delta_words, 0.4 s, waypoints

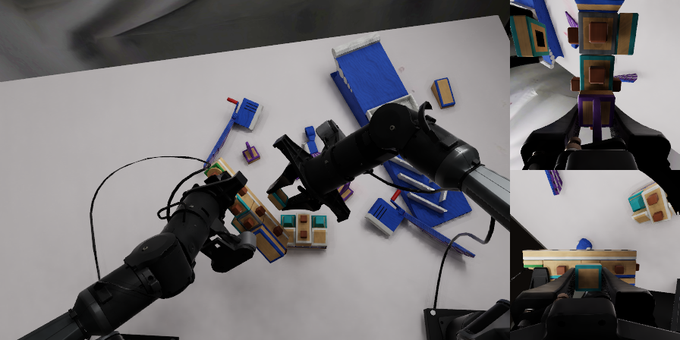R -18 629 240, -72 69 -9, 60 54 -59, 31. L -123 618 258, 18 64 75, -79 55 -28, 31. Camera 843, -9 91 41, 99 10 0

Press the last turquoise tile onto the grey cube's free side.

R left 6 down 3 near 5 tipaway 2 cw 2 tipright 1 close 31 L right 3 up 1 away 2 tipleft 1 close 31
